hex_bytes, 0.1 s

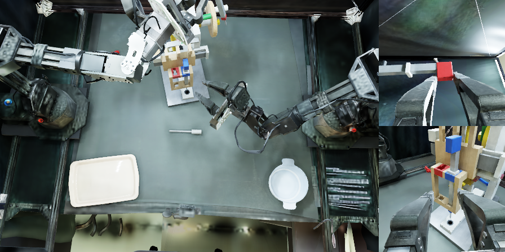R 29 777 330, -81 8 58, 58 -4 81, 32. L 28 450 412, 62 -23 75, -28 -96 -6, 22. Camera 972, -1 96 27, 100 1 0

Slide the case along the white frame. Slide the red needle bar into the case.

8008008008008008007EA7E07CD7AE818829803FFF
